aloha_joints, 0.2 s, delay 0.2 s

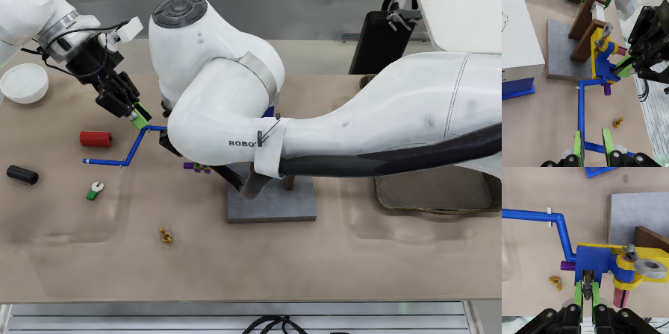R joints 4 22 53 -97 -18 110 62, 407 75 172, -1 0 -100, 2 -100 0, 12. L joints -21 13 17 -104 -43 89 87, 496 195 182, -40 -60 -69, -87 0 50, 23. Camera -13 -7 858, 51 -2 -86, -1 -100 2
[-0.373, 0.229, 0.301, -1.822, -0.745, 1.552, 1.522, 0.27, 0.068, 0.384, 0.927, -1.691, -0.323, 1.913, 1.074, 0.14]

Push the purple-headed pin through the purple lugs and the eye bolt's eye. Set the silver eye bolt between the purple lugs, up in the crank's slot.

[-0.373, 0.229, 0.301, -1.822, -0.745, 1.552, 1.522, 0.27, 0.071, 0.382, 0.920, -1.687, -0.335, 1.915, 1.069, 0.00]
